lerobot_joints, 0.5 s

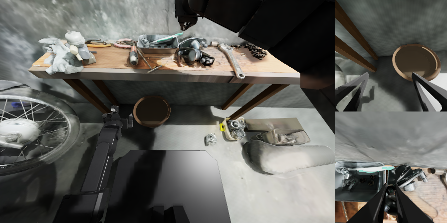R joints -87 14 78 -76 -70 -56 73, 738 -51 102, 57 5 -82, 7 -100 -1, 19. L joints -16 -10 3 106 0 1 -32, 477 280 -233, 86 11 -51, 2 -98 -17, 99. Torso joints 260. Base. Camera 218 21 267, 50 -2 -87, 0 -100 3
{"right_j1.pos": -87.4, "right_j2.pos": 14.1, "right_j3.pos": 78.2, "right_j4.pos": -76.3, "right_j5.pos": -69.9, "right_j6.pos": -56.0, "right_j7.pos": 72.8, "right_grip.pos": 19, "left_j1.pos": -16.0, "left_j2.pos": -9.8, "left_j3.pos": 2.8, "left_j4.pos": 106.3, "left_j5.pos": 0.2, "left_j6.pos": 1.0, "left_j7.pos": -31.8, "left_grip.pos": 99, "t1.pos": 260.0, "forward.pos": 0.0, "left.pos": 0.0, "turn_left.pos": 0.0}

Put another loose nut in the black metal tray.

{"right_j1.pos": -84.8, "right_j2.pos": 3.9, "right_j3.pos": 78.4, "right_j4.pos": -65.3, "right_j5.pos": -69.9, "right_j6.pos": -54.4, "right_j7.pos": 68.3, "right_grip.pos": 6, "left_j1.pos": -16.0, "left_j2.pos": -9.8, "left_j3.pos": 2.8, "left_j4.pos": 106.3, "left_j5.pos": 0.2, "left_j6.pos": 1.0, "left_j7.pos": -31.8, "left_grip.pos": 99, "t1.pos": 260.0, "forward.pos": 0.0, "left.pos": 0.0, "turn_left.pos": 0.2}
